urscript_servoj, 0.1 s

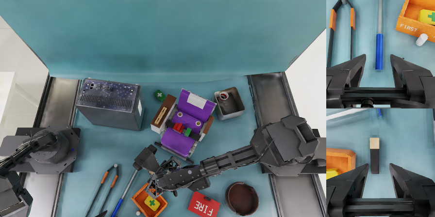R joints 17 31 -7 -14 59 61, -104 31 59, 18 20 -96, 77 -64 1, 32. L joints -64 34 7 37 89 -143, -247 207 49, 72 -34 -60, -43 -90 -1, 38. Camera -189 14 860, 42 1 -91, 1 -100 0
servoj([0.2952, 0.5492, -0.1236, -0.2510, 1.0301, 1.0723]) # right
rq_move(144) # right
servoj([-1.1213, 0.5981, 0.1288, 0.6391, 1.5506, -2.4878]) # left
rq_move(121) # left

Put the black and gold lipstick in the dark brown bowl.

servoj([0.3004, 0.5439, -0.1359, -0.2419, 1.0267, 1.0635]) # right
rq_move(143) # right
servoj([-1.1223, 0.5780, 0.1365, 0.6371, 1.5517, -2.4846]) # left
rq_move(117) # left
